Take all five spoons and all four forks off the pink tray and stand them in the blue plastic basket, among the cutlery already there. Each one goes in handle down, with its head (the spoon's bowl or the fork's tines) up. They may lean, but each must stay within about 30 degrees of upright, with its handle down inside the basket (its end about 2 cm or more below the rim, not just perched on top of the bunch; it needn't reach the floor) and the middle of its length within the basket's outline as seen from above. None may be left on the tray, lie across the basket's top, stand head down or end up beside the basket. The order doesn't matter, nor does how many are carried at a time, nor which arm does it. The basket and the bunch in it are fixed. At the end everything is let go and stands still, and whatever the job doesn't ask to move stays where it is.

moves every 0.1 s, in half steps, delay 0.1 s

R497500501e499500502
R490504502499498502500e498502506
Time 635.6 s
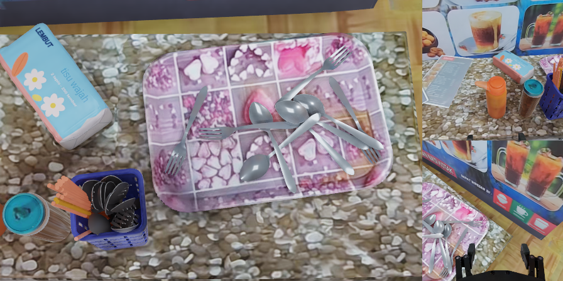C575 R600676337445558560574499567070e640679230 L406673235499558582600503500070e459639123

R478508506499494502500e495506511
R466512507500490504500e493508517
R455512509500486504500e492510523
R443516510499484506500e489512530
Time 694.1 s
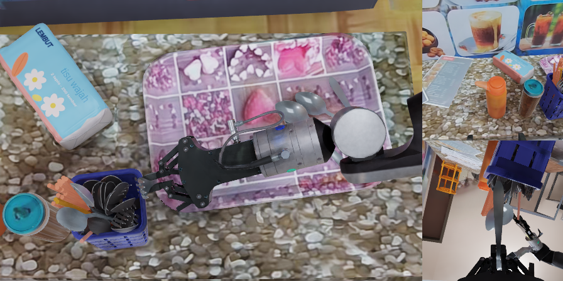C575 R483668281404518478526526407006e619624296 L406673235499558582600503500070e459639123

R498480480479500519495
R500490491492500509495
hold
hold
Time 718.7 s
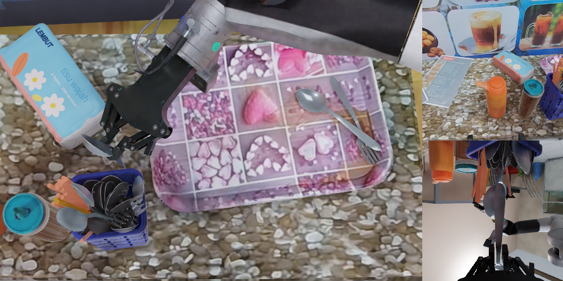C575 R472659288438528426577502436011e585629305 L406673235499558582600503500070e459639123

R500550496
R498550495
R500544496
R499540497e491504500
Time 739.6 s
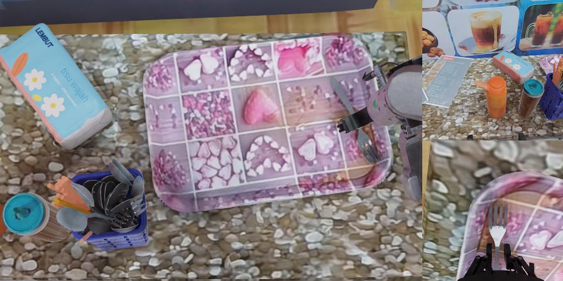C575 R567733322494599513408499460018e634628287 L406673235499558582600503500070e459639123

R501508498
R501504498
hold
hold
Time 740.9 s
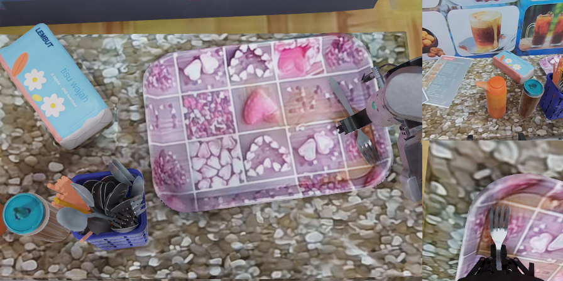C575 R567733321494599512408500460006e633628287 L406673235499558582600503500070e459639123

R478428499494506508495
R463414495488512512495
R436406492481520518495
R413406484473526523495
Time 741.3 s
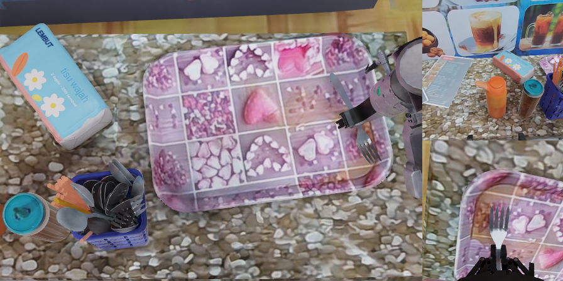C575 R562720318489599504406491468006e635625285 L406673235499558582600503500070e459639123

R401408481467528525495
R397410477464530523495
R395410476461530520495
R393412475457530518495
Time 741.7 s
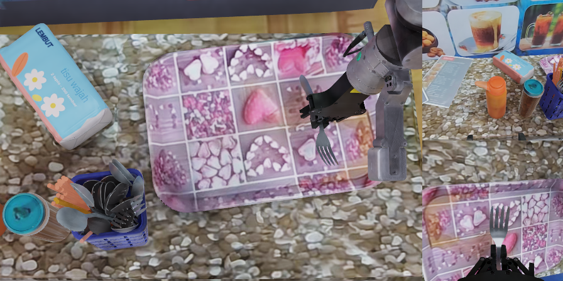C575 R541701311470594481405469495006e629620289 L406673235499558582600503500070e459639123

R394412474455528518495
R396414473454526515495
R395416470451524512495
R394418467450522511495
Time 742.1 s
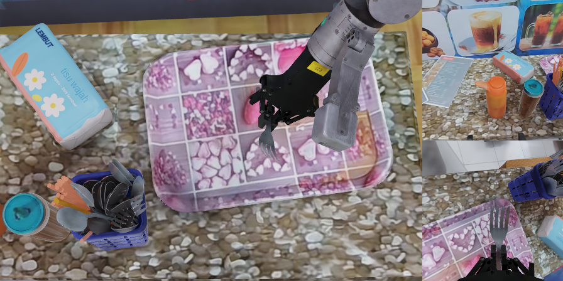C575 R519683305453578458412462528006e618616295 L406673235499558582600503500070e459639123

R394418467447520507495
R397418466446518505495
R393422465444514504495
R391428464444512504495
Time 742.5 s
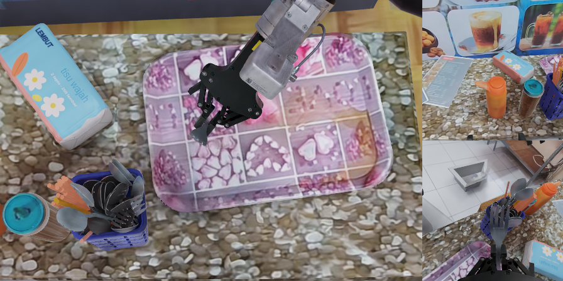C575 R497665298441554440421474555006e605617301 L406673235499558582600503500070e459639123

R400448465446510503495
R410462465451506503495
R437482475464502502495e444524508
R458496482476500500495
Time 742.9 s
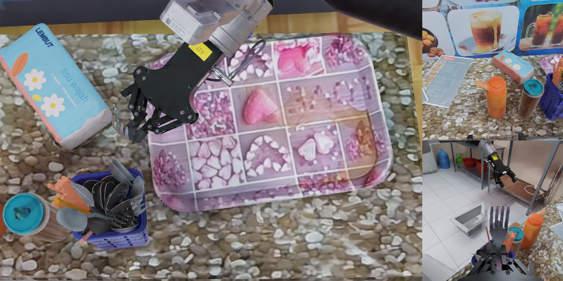C575 R478654292435527429425496566006e592622304 L406673235499558582600503500070e459639123

R479502493490500498495
R493502495
hold
hold
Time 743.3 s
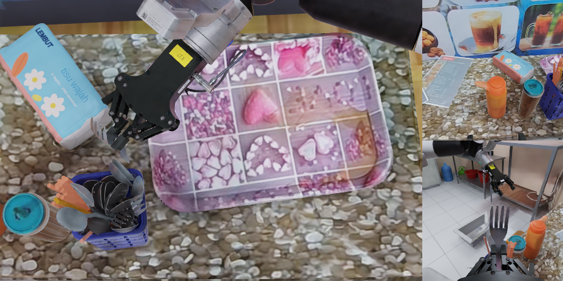C575 R474654290435522427426501567006e587624305 L406673235499558582600503500070e459639123

hold
R503506499499500502508
R503514499
R501530498
R498540499
R499546497
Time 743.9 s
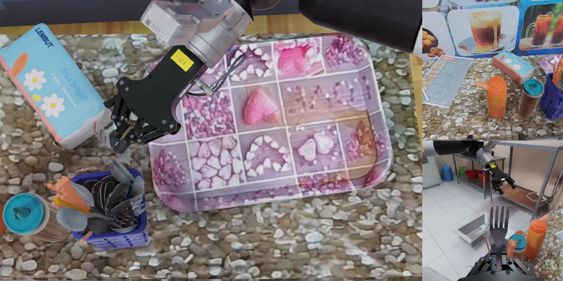C575 R474657290435522427425500567007e587626305 L406673235499558582600503500070e459639123

R497548497
R497548497
R495546496
R497540497
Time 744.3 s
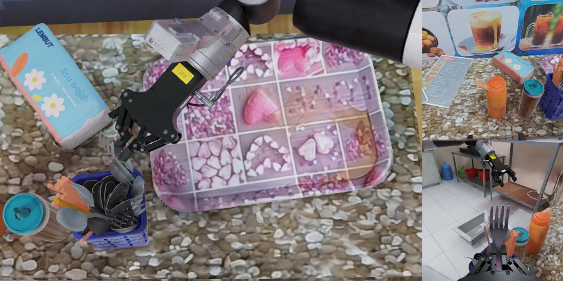C575 R474666289435522427425500567007e585630305 L406673235499558582600503500070e459639123

R497536497
R496534498
R496534498
R498532499
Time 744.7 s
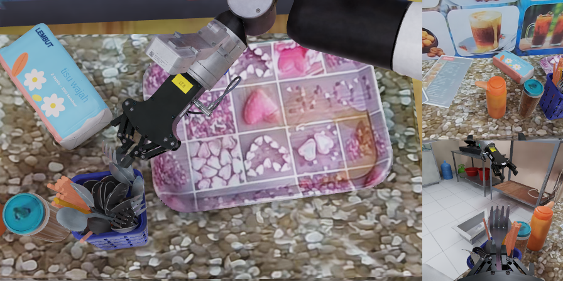C575 R473673289435522427425500567007e584633305 L406673235499558582600503500070e459639123

R499532497
R499528497
R498522499500502500508
R497512501
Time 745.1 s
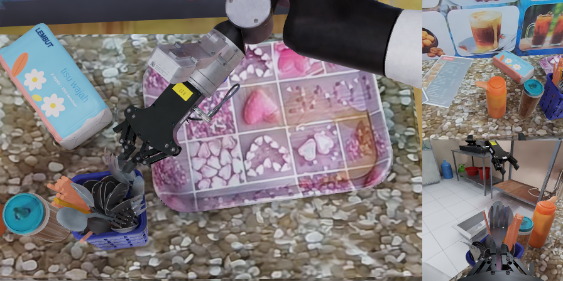C575 R473678288435522427425500567007e583636305 L406673235499558582600503500070e459639123

R497506501
hold
hold
R499502502500502500523
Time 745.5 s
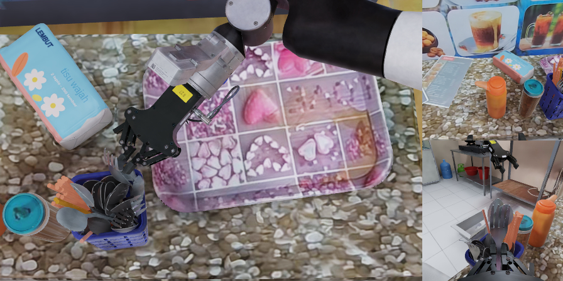C575 R473679288435522427426500567007e583636305 L406673235499558582600503500070e459639123

R499502502500500500523
R502502501500500500516
hold
hold
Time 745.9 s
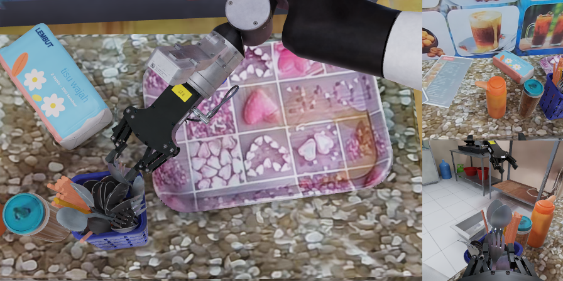C575 R473679289434521428426500567029e583636305 L406673235499558582600503500070e459639123

R503504499
R503504499
hold
hold
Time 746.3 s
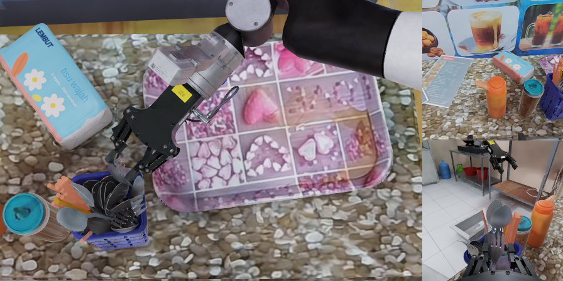C575 R473679288434521428426500567029e583636305 L406673235499558582600503500070e459639123

hold
R504502502
R508500508
R512500512
R519496526500506500500
R525490537500510500500
R526490551499516502500
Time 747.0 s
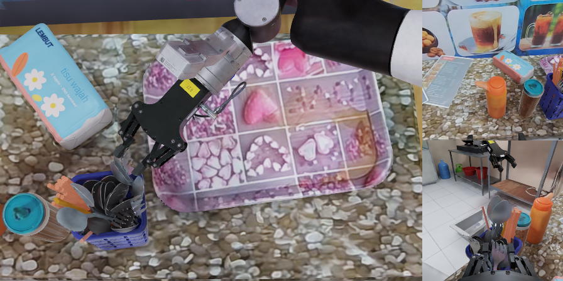C575 R476679292433522429427500569029e585636305 L406673235499558582600503500070e459639123

R522492560498518504500
R515502561498516504500
R506510557496512505500
R500508539496506505500
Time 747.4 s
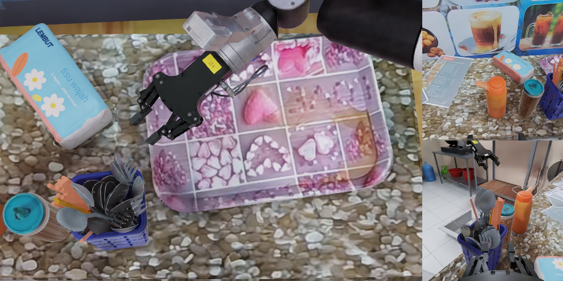C575 R480680303425520437435500576029e591637305 L406673235499558582600503500070e459639123

R496504524498504504500
R496496509
R497494503
R496492500
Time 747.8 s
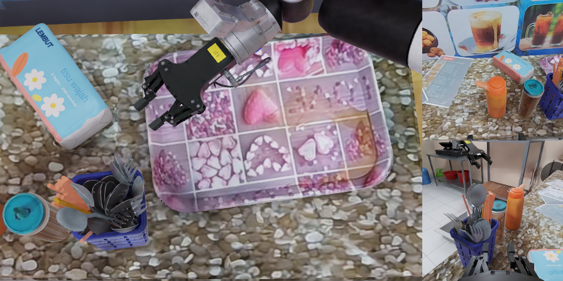C575 R480682308423519439438500578029e589639304 L406673235499558582600503500070e459639123

R496492498
R496492498
R496492498
R496492500
R497492501
R496492498
R496492498
R498492499
R497492501
R497492501
R497492501
R497492501
R496492500
R498494499
R498496499
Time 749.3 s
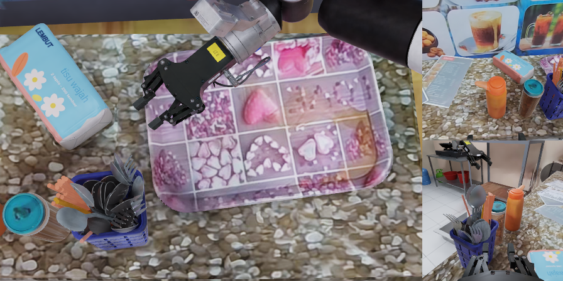C575 R480681308423518439438500578029e589640304 L406673235499558582600503500070e459639123

R498496499
R498496499
R498496499
R498496499
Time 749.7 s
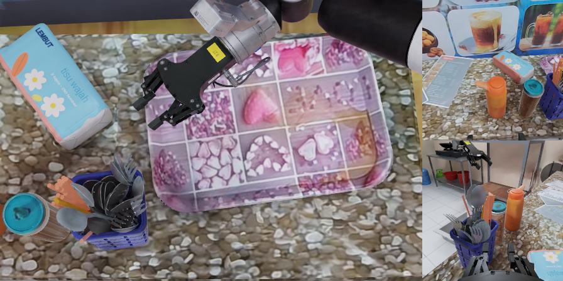C575 R480681308423518439438500578029e589640304 L406673235499558582600503500070e459639123

R498496499
hold
hold
hold
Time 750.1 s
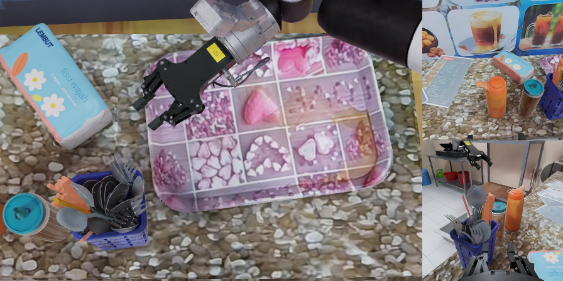C575 R480681308423518439438500578029e589640304 L406673235499558582600503500070e459639123

hold
hold
hold
hold
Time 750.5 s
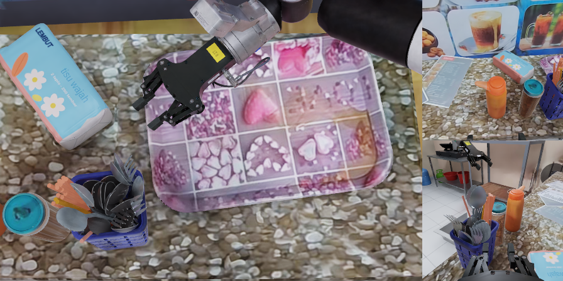C575 R480681308423518439438500578029e589640304 L406673235499558582600503500070e459639123

done
